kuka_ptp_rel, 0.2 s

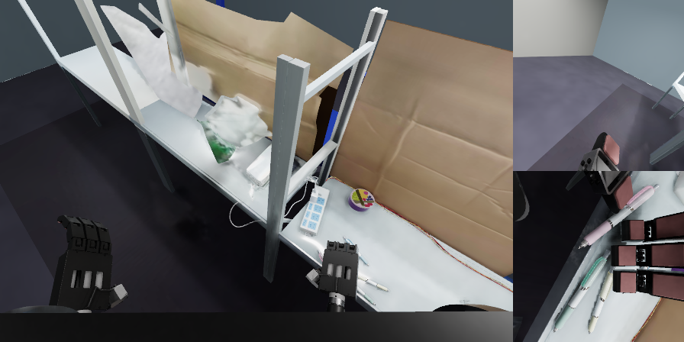R joints 92 -111 -56 -25 -19 -74 -32, 419 -278 7, 74 38 -55, 44 -90 -4, 16, tips -21 93 159, -26 114 143, -39 126 113, -38 147 89. L joints 95 61 140 116 79 -70 145, 319 485 220, 56 0 -83, -53 -77 -36, 122, tips -34 -91 164, 69 -223 214, 65 -250 188, 62 -267 155. Torso joints 13. Base. Camera 111 0 929, 64 0 -77, 0 -100 0

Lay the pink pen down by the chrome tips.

R: PTP_REL {A1 -1.50, A2 -1.05, A3 -0.83, A4 -4.40, A5 0.02, A6 2.60, A7 0.73}
R: GRIP(15.6)
